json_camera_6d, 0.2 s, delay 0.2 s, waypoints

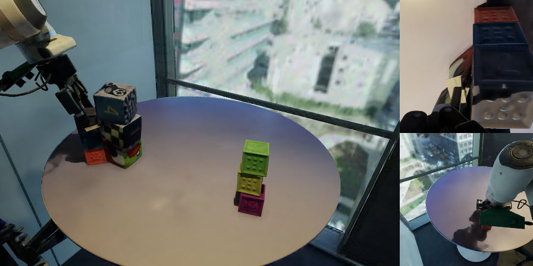R -307 -48 662, 30 79 54, -25 -48 84, 76. Camera 439, 3 -87 -49
{"arm": {"position": [-0.307, -0.048, 0.662], "rotation": [-0.920, 0.389, -0.049, -0.247, -0.478, 0.843], "gripper": 0.076}}

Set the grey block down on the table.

{"arm": {"position": [-0.307, -0.046, 0.662], "rotation": [-0.920, 0.389, -0.049, -0.246, -0.477, 0.844], "gripper": 0.018}}
